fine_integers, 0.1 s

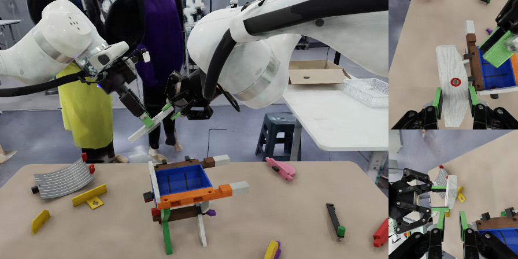R 571 52 299, 39 66 -64, -10 -66 -75, 25. L 601 118 257, -8 -59 -80, -95 -20 24, 42. Camera -90 -28 567, 90 3 -44, 3 -100 -2
57076,5235,29855,-22701,3244,-4147,2543,60099,11843,25739,20381,-15343,4101,4212

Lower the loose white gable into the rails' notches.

57449,5531,29878,-22501,3314,-4272,2476,59382,11653,26115,20351,-14978,4127,147
